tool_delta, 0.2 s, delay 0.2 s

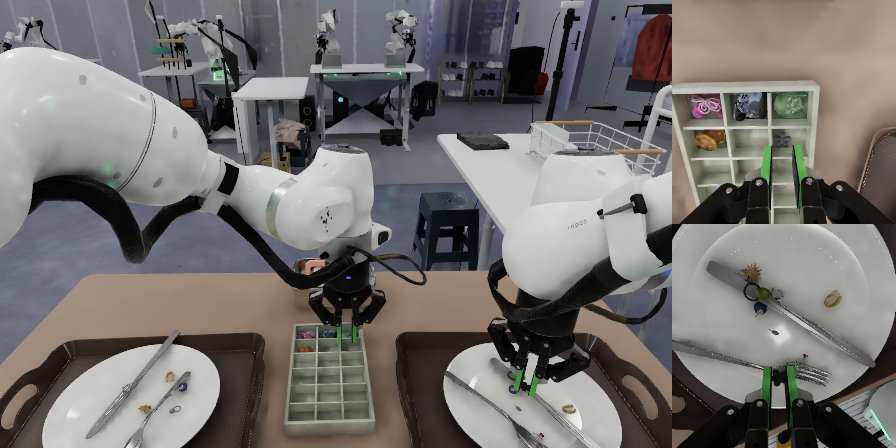R 274 487 466, 0 100 1, 82 1 -57, 16. L 14 521 616, -1 100 0, 100 1 2, 22. Camera 572, 0 44 90, 100 1 0

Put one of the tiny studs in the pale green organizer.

R497438501499499483485 L471429468498498540492
